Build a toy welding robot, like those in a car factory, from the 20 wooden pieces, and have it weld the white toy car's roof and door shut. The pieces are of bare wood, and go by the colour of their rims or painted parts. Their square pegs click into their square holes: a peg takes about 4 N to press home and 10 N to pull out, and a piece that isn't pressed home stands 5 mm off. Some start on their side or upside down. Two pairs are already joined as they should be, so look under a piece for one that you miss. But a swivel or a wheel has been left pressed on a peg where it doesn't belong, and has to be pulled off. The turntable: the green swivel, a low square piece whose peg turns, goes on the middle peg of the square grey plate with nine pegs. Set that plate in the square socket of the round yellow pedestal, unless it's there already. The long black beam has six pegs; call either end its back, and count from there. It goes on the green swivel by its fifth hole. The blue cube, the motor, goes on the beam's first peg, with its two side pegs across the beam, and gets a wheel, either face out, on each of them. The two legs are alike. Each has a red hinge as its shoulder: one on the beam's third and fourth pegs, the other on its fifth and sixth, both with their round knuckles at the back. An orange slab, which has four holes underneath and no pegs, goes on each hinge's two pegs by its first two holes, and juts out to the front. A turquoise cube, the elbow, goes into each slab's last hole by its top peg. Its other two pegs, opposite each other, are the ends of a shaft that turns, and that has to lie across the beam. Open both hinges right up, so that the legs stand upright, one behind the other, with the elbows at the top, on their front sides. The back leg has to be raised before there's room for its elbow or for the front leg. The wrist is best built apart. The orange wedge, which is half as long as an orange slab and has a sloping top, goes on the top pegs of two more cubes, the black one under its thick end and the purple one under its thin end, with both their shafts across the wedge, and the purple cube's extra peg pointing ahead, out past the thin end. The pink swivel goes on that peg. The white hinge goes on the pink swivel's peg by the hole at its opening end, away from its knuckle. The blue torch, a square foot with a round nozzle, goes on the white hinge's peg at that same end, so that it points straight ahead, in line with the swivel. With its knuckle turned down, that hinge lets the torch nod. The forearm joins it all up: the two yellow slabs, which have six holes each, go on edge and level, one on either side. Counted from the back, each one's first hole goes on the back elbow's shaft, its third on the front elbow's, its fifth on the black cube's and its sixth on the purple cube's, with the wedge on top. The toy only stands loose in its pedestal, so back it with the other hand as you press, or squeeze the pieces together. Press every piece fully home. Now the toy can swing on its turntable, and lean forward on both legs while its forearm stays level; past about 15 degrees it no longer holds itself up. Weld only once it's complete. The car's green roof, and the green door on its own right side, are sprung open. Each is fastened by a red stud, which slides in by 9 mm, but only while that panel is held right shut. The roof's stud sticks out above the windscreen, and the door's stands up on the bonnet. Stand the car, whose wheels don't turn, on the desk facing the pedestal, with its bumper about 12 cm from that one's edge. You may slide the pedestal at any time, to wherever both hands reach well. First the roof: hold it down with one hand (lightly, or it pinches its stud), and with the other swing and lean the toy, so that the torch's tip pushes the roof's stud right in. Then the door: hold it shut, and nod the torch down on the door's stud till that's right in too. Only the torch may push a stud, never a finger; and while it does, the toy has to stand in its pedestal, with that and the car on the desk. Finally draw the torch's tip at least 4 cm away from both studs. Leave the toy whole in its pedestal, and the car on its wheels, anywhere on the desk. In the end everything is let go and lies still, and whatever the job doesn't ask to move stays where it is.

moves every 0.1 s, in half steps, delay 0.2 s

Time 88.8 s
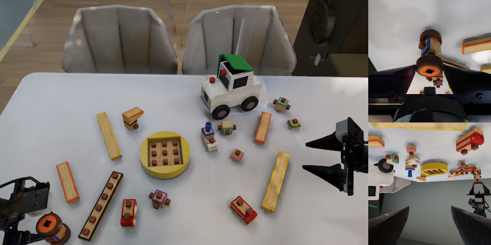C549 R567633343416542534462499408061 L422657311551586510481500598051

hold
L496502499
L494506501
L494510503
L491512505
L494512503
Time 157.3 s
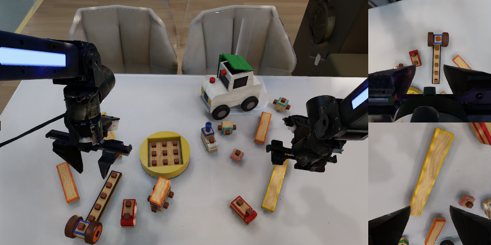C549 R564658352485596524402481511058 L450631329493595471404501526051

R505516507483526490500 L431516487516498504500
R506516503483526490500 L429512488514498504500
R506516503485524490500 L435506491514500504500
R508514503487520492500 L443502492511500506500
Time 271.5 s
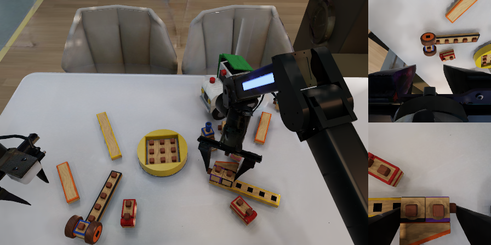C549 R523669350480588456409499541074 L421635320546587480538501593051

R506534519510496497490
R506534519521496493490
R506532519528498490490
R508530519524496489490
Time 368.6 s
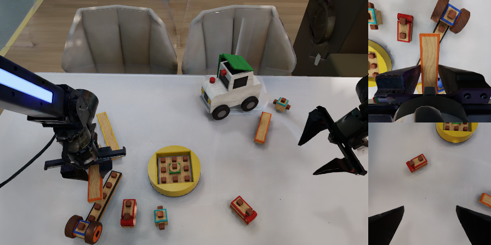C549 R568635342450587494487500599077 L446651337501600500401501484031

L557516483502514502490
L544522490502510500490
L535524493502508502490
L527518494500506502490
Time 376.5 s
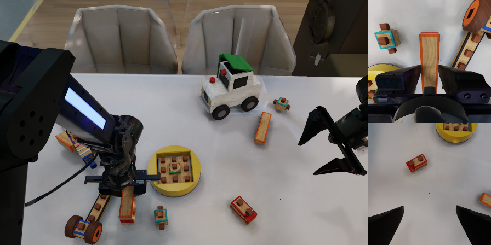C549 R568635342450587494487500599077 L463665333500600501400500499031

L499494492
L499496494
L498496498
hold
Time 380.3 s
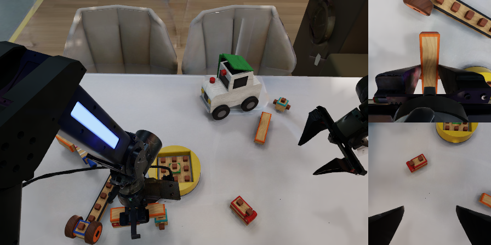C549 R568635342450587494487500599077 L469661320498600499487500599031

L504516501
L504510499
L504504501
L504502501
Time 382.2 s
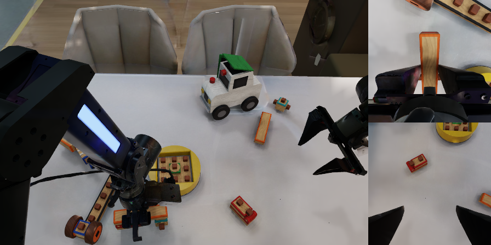C549 R568635342450587494487500599077 L471664320501600500487500599031

L498502498
hold
hold
L496502497500500502490
L494502497
L494502497
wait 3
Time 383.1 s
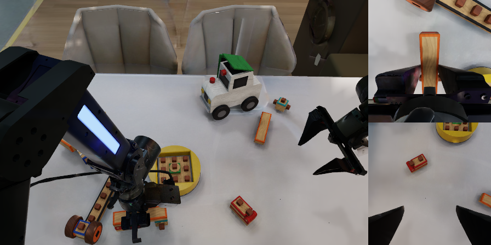C549 R568635342450587494487500599077 L470665319501600500487500599031

L497500504501502504490
L497502506501502506490
L497502506
L499502504
L498504502
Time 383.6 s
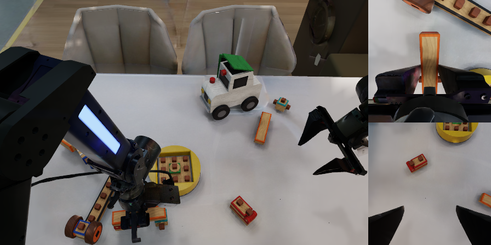C549 R568635342450587494487500599077 L470665319500600500487500599031

L498504502
L498508502
L500512502
L500508502
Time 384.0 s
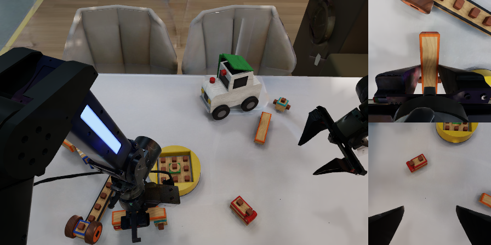C549 R568635342450587494487500599077 L469665320499600500487500599031

L499504504
hold
hold
L498506500
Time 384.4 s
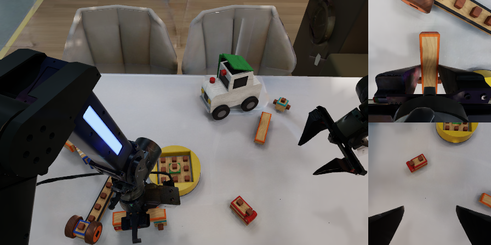C549 R568635342450587494487500599077 L469667320499600500487500599031

L494510497499500504490
L493512495
L491512493497500506490
L493510493
L493508493
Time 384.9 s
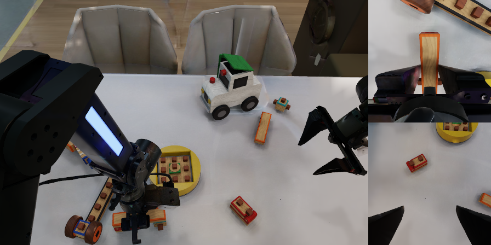C549 R568635342450587494487500599077 L469668320498600500487500599031

L493508495
L495508495
L500502500500500502490
L505498505502500498490
L505486505
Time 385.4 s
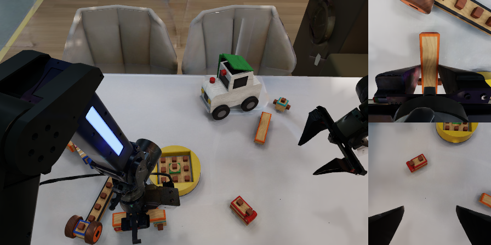C549 R568635342450587494487500599077 L469668320498600499487500599031

L503476504
L502478500
L501490496
L501498496
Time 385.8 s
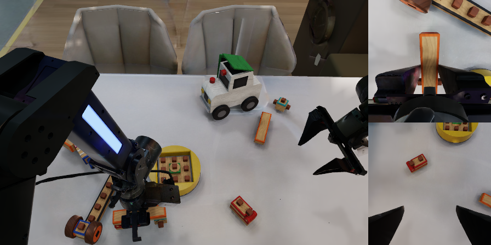C549 R568635342450587494487500599077 L469666321499600501487499599031

hold
hold
hold
hold
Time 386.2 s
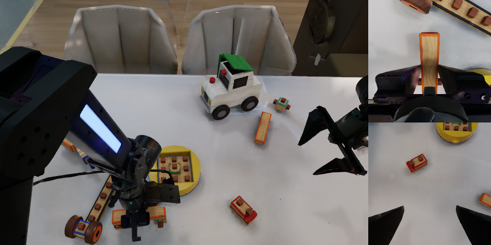C549 R568635342450587494487500599077 L469665320499600500487500599031

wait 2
L500504500
L500510502
L500516502
L500518502
L502512502502500500521
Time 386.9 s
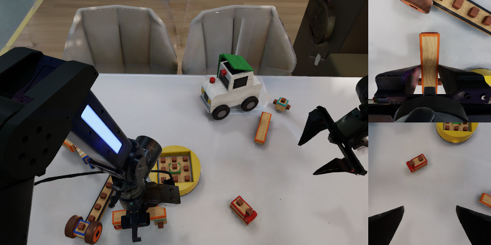C549 R568635342450587494487500599077 L469666320498600500488500599031

L502506502502500500521
L500504502502500500518
hold
hold
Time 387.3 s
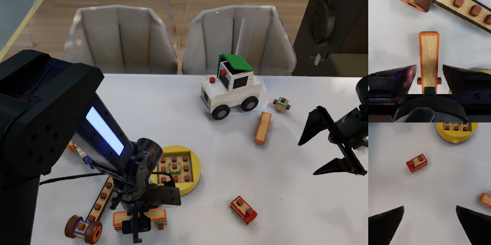C549 R568635342450587494487500599077 L470667320498600500488499599048

L498502498
hold
L498486498
L498472498
L494450497498500502506
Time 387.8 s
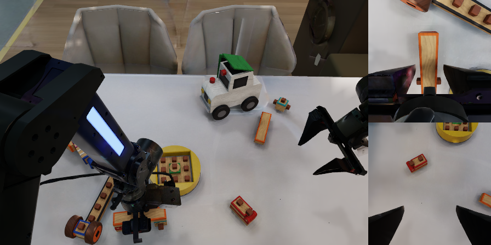C549 R568635342450587494487500599077 L470667320498600501488499599051

L487438494498498502506
L483458494
L483486494497500504500
L489506494
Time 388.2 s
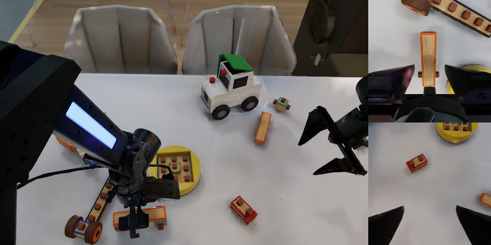C549 R568635342450587494487500599077 L469659320498600501487498599056

L494510497
L498514500
L500514502
L500512502
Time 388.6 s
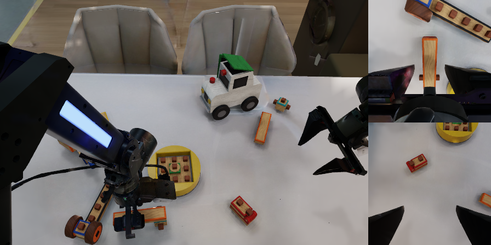C549 R568635342450587494487500599077 L467659319496600500487500599056

L500506502
hold
hold
hold
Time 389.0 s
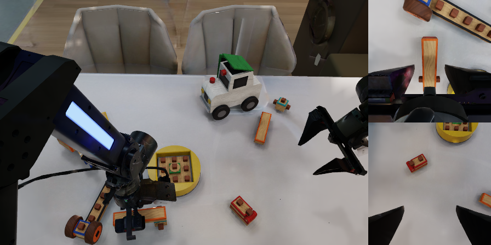C549 R568635342450587494487500599077 L467661320497600500487499599056

L500512500
L500526500500500498500
L498536500
L500536502
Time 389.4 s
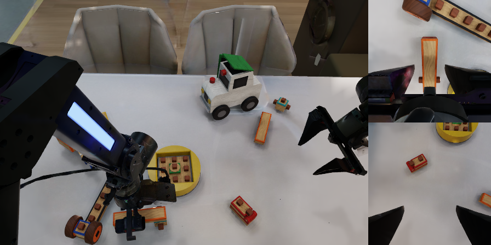C549 R568635342450587494487500599077 L467663319496600500487500599056

L504528503
L504524503
L503520504
L503518504
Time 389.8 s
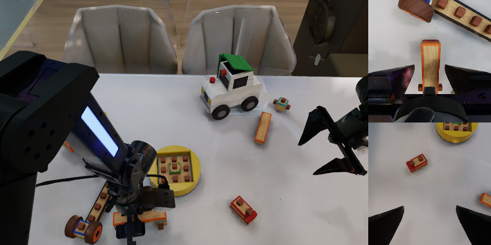C549 R568635342450587494487500599077 L466669319496600500487500599056

L505514505
L505512505
L503512504
L503514504
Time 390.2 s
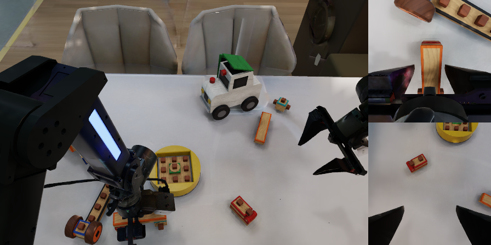C549 R568635342450587494487500599077 L466672319496600500487500599056

L505510505
L505504505501500496460
L503500504501500496460
L504500503501500496460
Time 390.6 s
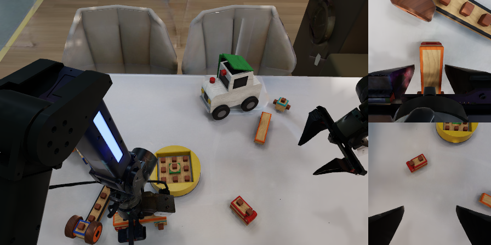C549 R568635342450587494487500599077 L466675319496600500487500599050

L504500501498500498469
L504500503498500498469
L504500501500500498469
L504500501
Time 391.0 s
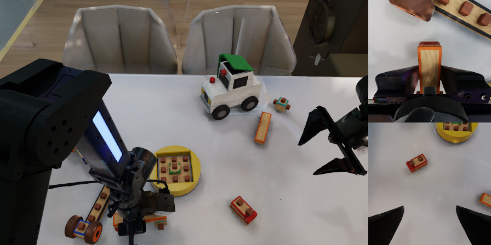C549 R568635342450587494487500599077 L466675319497600500487499599031

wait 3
L502484500
L502468500
L496460501500492502490
L492462497497484504490
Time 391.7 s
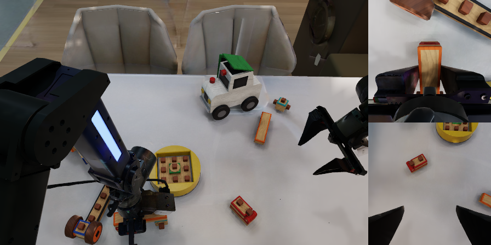C549 R568635342450587494487500599077 L467673320499600501487499599031

L488458496497470504490
L484454500498460502490
L477454505498456502490
L475456507498456502490
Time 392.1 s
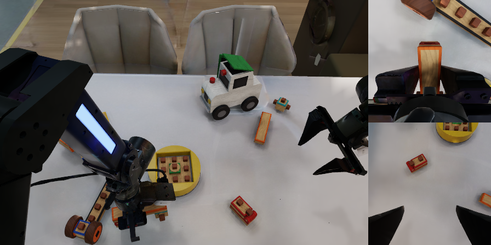C549 R568635342450587494487500599077 L467667320499600501479499598031

L472460514500456502490
L469464520500456502490
L463472523499456504490
L460478525499456504490
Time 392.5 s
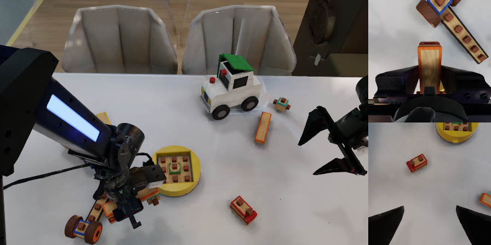C549 R568635342450587494487500599077 L464659322500600500454500589031

L458486527500456502490
L456490528500456502490
L458498527500456502490
L458504525500456502490
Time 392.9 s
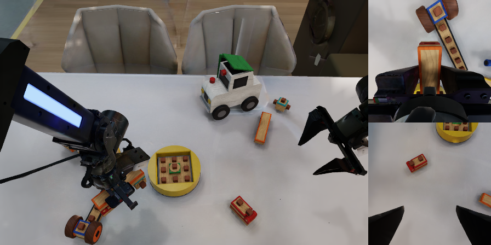C549 R568635342450587494487500599077 L456655328500600500429500570031

L460512525500456502490
L460518527499456504490
L469522522499460504490
L475522519500464502490
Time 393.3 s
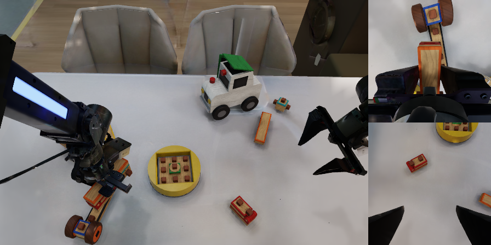C549 R568635342450587494487500599077 L450657332501600499412501548031

L484514512502476502490
L491514509501488504490
L491516507501494504490
L491518505
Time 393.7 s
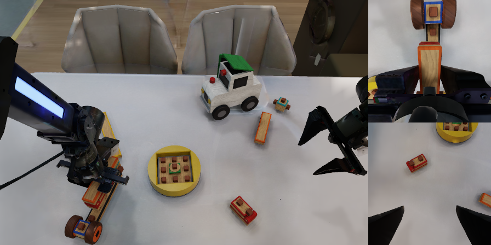C549 R568635342450587494487500599077 L446661335502600499405502531031

L493512507
L493510507
L493512507
L493514507
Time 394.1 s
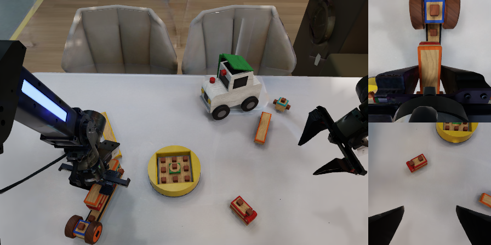C549 R568635342450587494487500599077 L446664334502600499404502530031

L493512505
L493506507
L493500505
L493498505
